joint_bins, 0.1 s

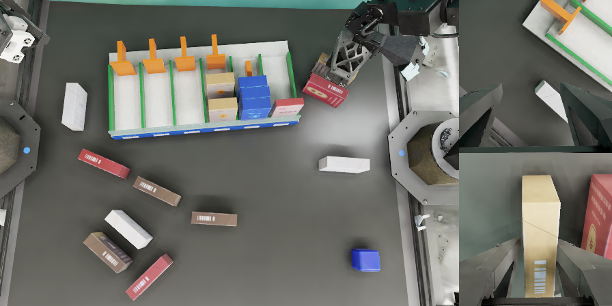R joints -45 2 43 1 46 162, 199 -263 40, -1 -1 -100, -89 45 1, 19. L joints 44 -43 46 -1 60 2, 161 298 216, 31 -32 -90, -73 -69 0, 42. Camera -137 -3 677, 21 -3 -98, 1 -100 4

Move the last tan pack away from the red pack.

128 125 126 128 133 128 47 128 128 128 128 128 128 193
